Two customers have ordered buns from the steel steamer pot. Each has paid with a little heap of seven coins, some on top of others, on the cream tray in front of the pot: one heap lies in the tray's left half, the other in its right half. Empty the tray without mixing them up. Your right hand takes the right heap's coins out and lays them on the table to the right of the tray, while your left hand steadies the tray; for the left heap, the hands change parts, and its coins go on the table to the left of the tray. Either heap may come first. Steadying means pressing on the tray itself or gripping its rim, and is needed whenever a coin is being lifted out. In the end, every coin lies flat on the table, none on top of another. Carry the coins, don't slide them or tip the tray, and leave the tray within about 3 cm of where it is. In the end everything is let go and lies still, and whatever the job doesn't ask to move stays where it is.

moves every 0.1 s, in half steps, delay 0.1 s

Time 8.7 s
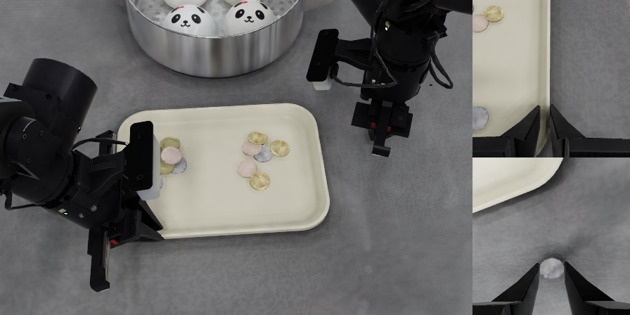C557 R544653358501600503531496595023 L480652325552585502504499400009

R494512496498498504510
R496494494498500504506
R496476494
R476454493498494502500
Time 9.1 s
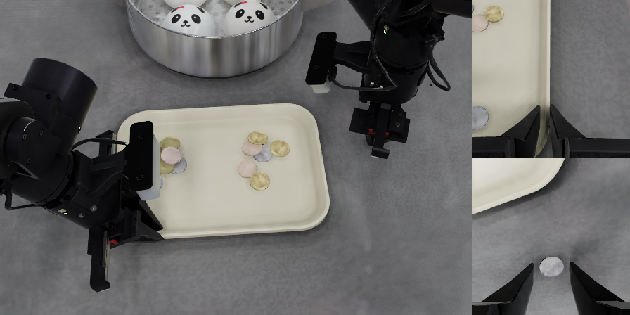C557 R544653358501600504529496596033 L480652325552585502504499400009

R456440491498486502500
R423448481498478502500
R405462474496476502500
R395480472496474500500
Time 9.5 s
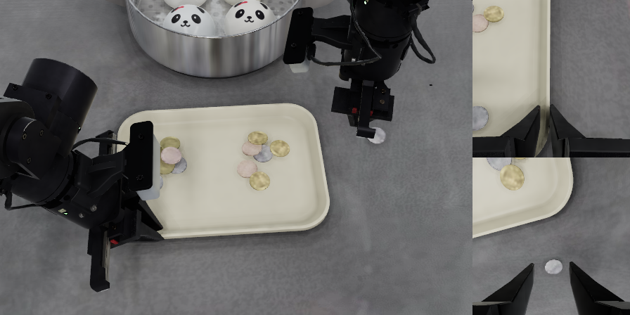C557 R532642358499600505518495598033 L480652325552585502504499400009

R395492474494476500500
R419498479496482500500
R441504483496488500500
R473504488496496500500
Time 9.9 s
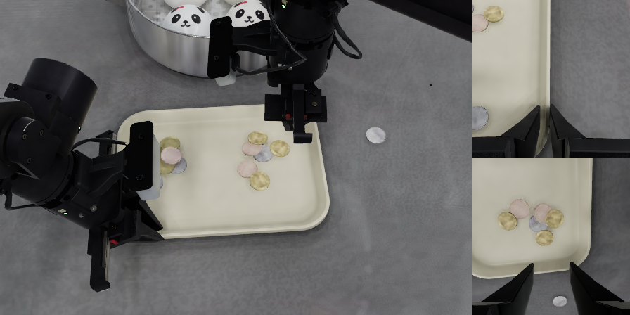C557 R515640355499600504504496600033 L480652325552585502504499400009

R490506493
R498504494
R498504496
R498504496
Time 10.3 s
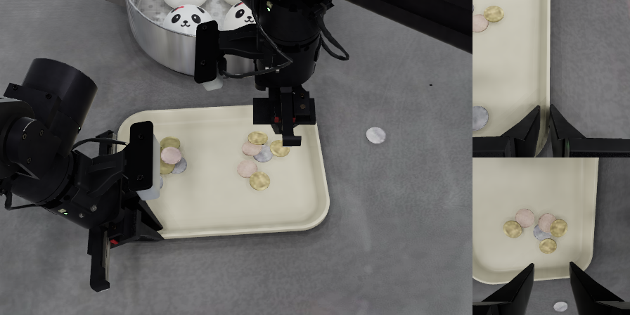C557 R514640354499600504504496600033 L480652325552585502504499400009

R498504498
R498504498
R498504498
hold
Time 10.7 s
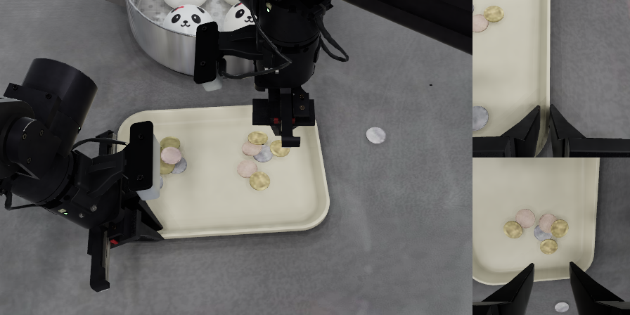C557 R514641354499600503504497600033 L480652325552585502504499400009

hold
hold
R502520498
R504538496
R504544498
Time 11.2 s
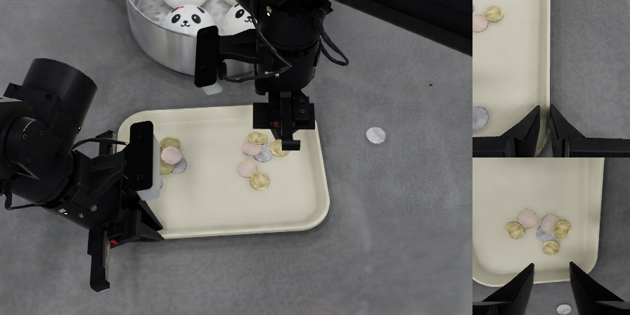C557 R514643353500600502504498600033 L480652325552585502504499400009

R500536504
R498534504
R498538502
R500536500
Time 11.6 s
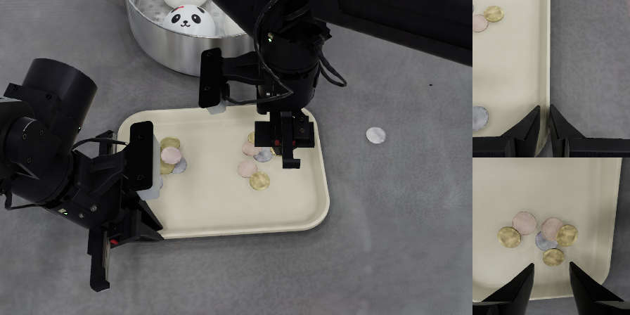C557 R515651353499600502505498600033 L480652325552585502504499400009

R498532502
R498520502500498500483
R500512502500498500483
R500508504502498498490
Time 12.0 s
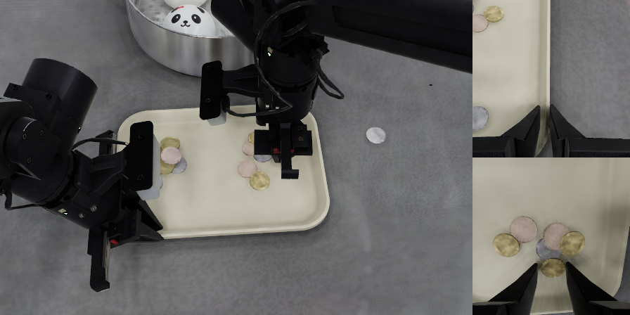C557 R515654353499600502505498600022 L480652325552585502504499400009

R502504502502498498494
R502484502502498498494
R502464502502498498494
R502458502502498498504
R502460500
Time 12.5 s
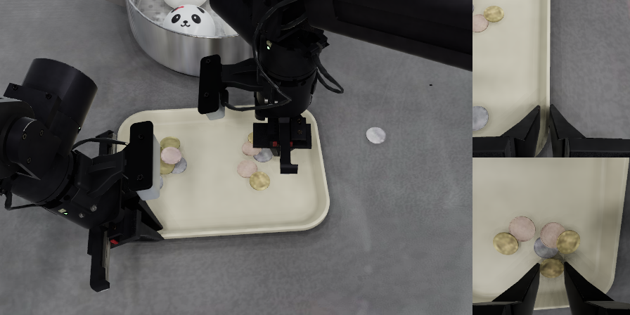C557 R514650353499600502505498600022 L480652325552585502504499400009

R502476500
R502488500
R502494502
R502494502
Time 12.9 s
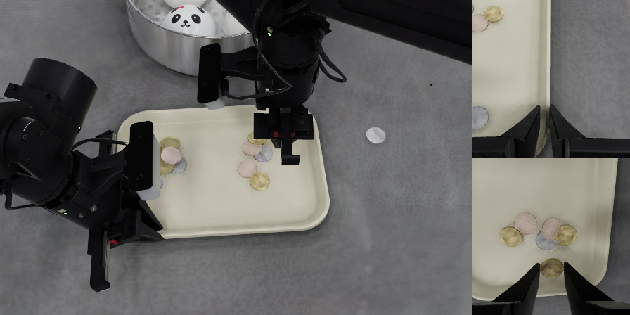C557 R514648353499600502505498600022 L480652325552585502504499400009

R500494502
R500494502
R500496500
hold
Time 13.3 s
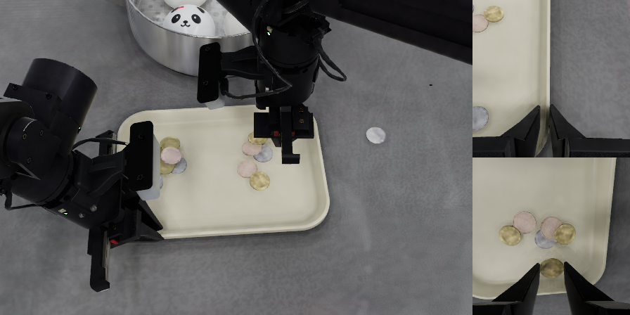C557 R515647353499600502504498600022 L480652325552585502504499400009

hold
hold
hold
R524496495500506500500
R550490493500512500500
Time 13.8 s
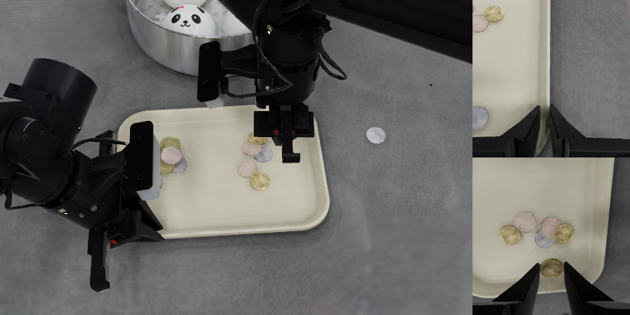C557 R515647353499600503504497600022 L480652325552585502504499400009

R583488491500520500500
R603492492500526502500
R609508488500528502500
R605522488502528502500
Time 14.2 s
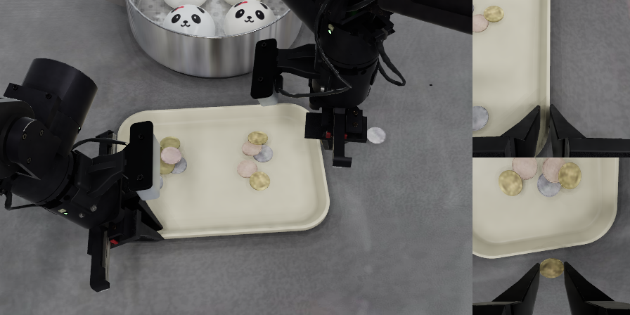C557 R534645350501600502518498598022 L480652325552585502504499400009

R569540492502522502500
R538548500502518502500
R512542503502512502500
R504532502502506502500
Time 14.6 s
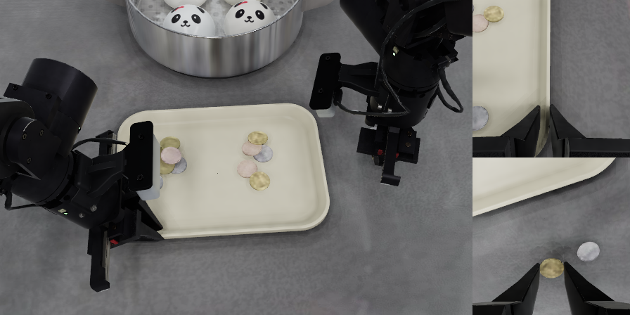C557 R544651348501600502528498596022 L480652325552585502504499400009

R500518502500504502514
R500510502500502502510
R500490500498502502506
R500474500
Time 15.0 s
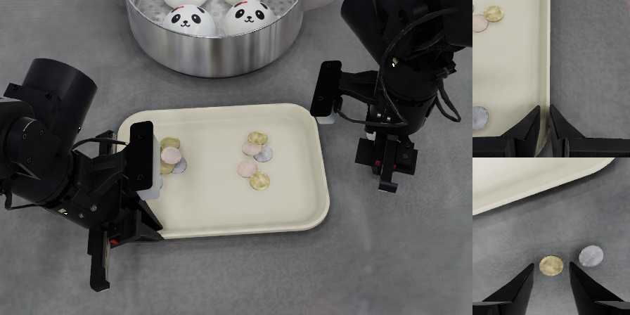C557 R544654348500600503529497596032 L480652325552585502504499400009

R472452496500510502500
R444438491500518502500
R407446481500524502500
R389460475498528500500
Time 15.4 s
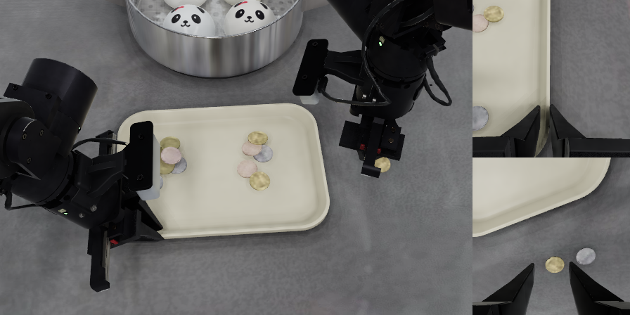C557 R537645348500600504534496594032 L480652325552585502504499400009

R379482473496530498500
R379492473496532498500
R409498479498528498500
R437502484498522498500
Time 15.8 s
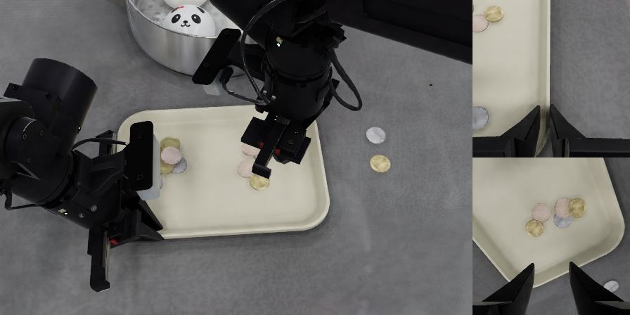C557 R511640343499600504548497588032 L480652325552585502504499400009

R472504494498514498500
R494504500498508498500
R502504502
R502504504
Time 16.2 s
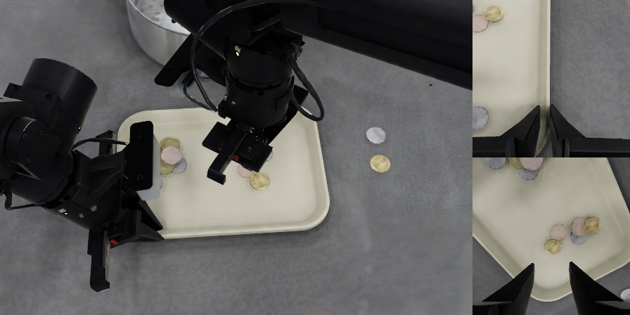C557 R507640342500600503552497585032 L480652325552585502504499400009

R502504504
R502504504
R502502502
hold
